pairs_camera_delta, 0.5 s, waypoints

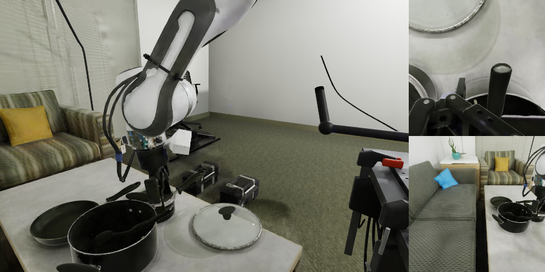R -105 181 607, 19 94 28, 0 29 -96, 89. Camera 516, 0 -96 -29

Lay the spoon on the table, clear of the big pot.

position x=-6 y=+35 z=+13 rotation rx=+0.1 ry=-0.6 rz=+0.5
